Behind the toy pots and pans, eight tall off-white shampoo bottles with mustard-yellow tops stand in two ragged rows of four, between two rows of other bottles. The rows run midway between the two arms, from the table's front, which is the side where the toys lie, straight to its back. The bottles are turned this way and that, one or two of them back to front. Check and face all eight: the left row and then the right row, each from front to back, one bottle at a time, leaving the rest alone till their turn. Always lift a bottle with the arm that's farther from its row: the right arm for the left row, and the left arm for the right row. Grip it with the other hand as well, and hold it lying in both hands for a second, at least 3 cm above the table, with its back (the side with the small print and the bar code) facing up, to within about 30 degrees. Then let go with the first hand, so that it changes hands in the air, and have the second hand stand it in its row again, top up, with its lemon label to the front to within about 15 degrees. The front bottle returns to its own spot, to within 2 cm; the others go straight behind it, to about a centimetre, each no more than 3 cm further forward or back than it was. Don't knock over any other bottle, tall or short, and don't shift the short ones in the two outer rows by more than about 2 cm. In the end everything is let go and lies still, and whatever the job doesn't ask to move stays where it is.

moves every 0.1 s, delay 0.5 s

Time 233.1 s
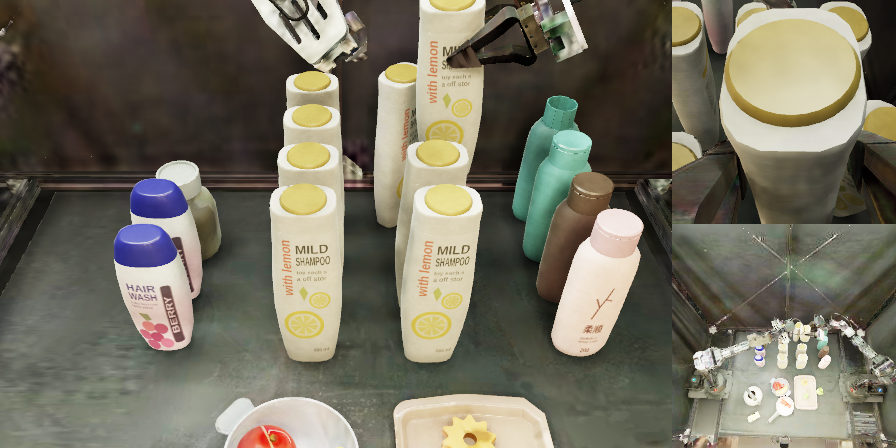C542 R527574396414550508505492600039 L503571405551561561451461578051

R495517498497500504490 L510516504491496499500
R496515498498501503490 L512516501491496498500
R497515499498501503490 L511518501491496498500
R497512499499501503490 L510517501492497499500
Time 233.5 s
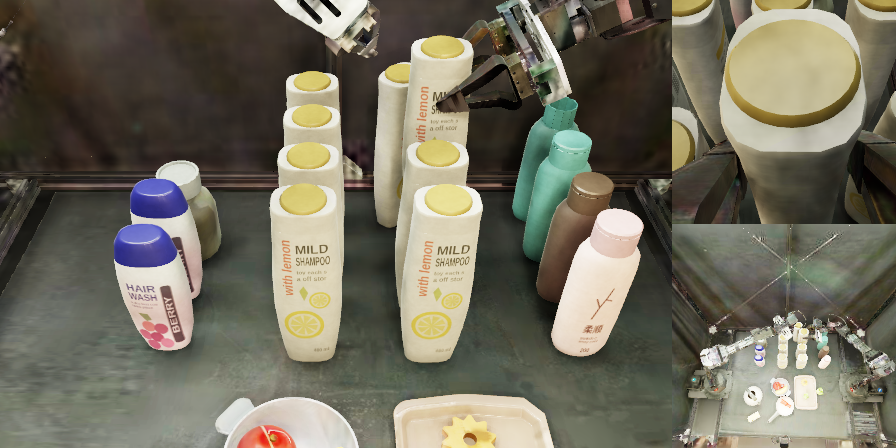C542 R525588395411545496496501600039 L505574409547570555442477579051

R496509499499501503490 L509515500493497499500
R496506499498501503490 L509515500494497499500
R496504499498501503490 L509514499494498499500
R497504498499501503490 L510516498494498499500
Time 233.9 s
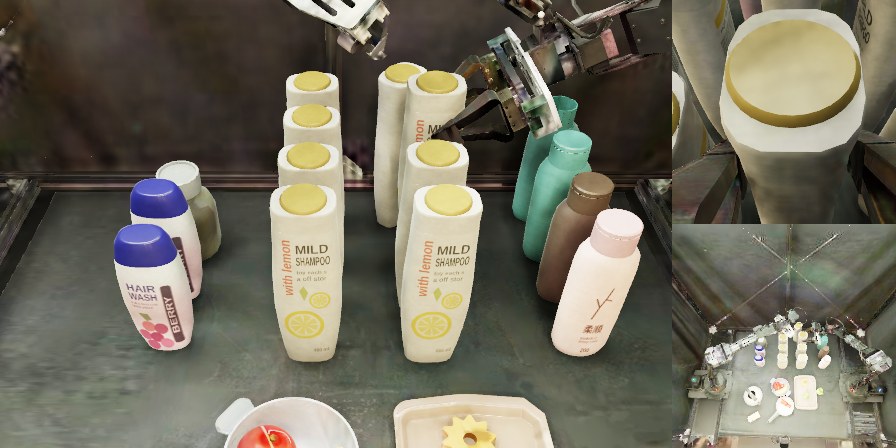C542 R524596395411545495495503600039 L507577410546574550437487577051

R497504498499501503490 L510516498494498499500
R497504499499502503490 L509515498494498499500
R497502499498502503490 L508513498495499499500
R496498498499501502490 L507511499
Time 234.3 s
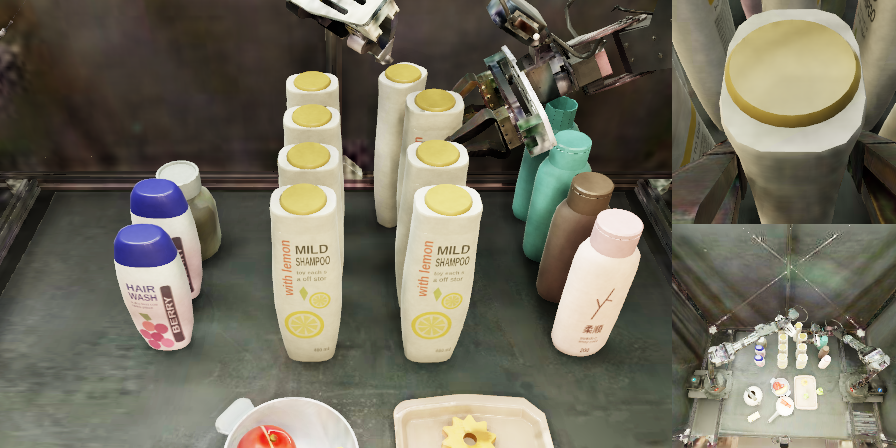C542 R524600395411544494495503600039 L508579410545576546434494575051

R496496498 L505510500
R496496498 L505510500
R496495498499501503490 L505509501
R496495498499501503490 L504510501
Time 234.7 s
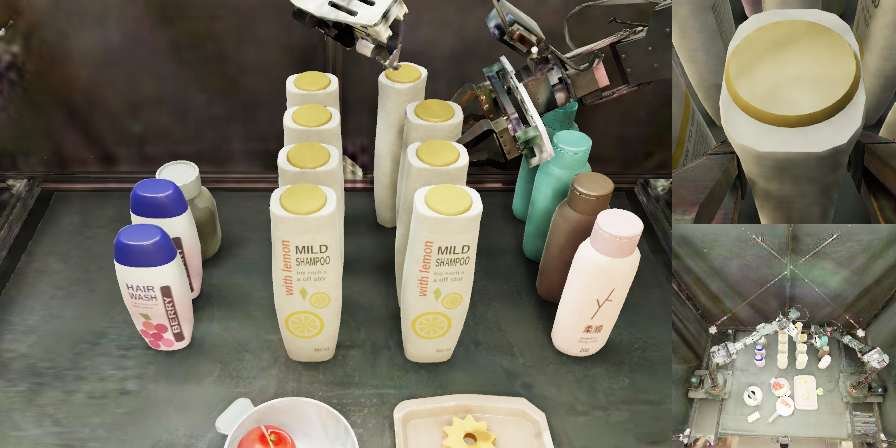C542 R524603395410544495496503600039 L510581409545578543432500573051

R497496498 L504507500
R498497498 L502504500
R498497498 L501502499
R499498499
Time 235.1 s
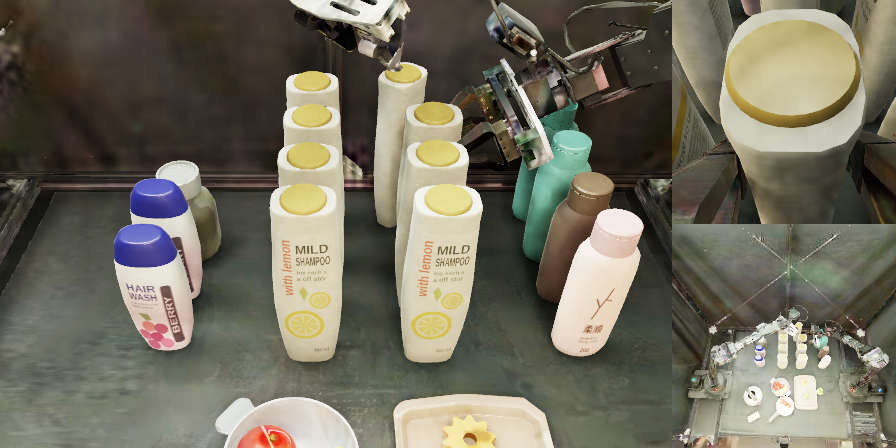C542 R524603395410544495496503600039 L510582409545579542431501573051

L501502499
L501502499
hold
hold
